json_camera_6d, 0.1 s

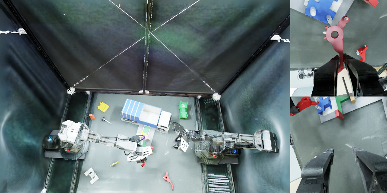R 176 304 1080, -65 41 64, 40 -53 75, 31. L -10 401 1067, 23 57 79, 94 -34 -2, 7. Camera 1257, 3 -44 -90
{"right": {"position": [0.176, 0.304, 1.080], "rotation": [-0.651, -0.738, -0.179, 0.400, -0.534, 0.745], "gripper": 0.031}, "left": {"position": [-0.010, 0.401, 1.067], "rotation": [-0.255, -0.748, 0.612, 0.940, -0.339, -0.023], "gripper": 0.007}}

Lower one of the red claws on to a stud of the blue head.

{"right": {"position": [0.174, 0.304, 1.080], "rotation": [-0.666, -0.726, -0.172, 0.400, -0.542, 0.739], "gripper": 0.031}, "left": {"position": [-0.011, 0.411, 1.079], "rotation": [-0.225, -0.849, 0.477, 0.970, -0.242, 0.026], "gripper": 0.000}}
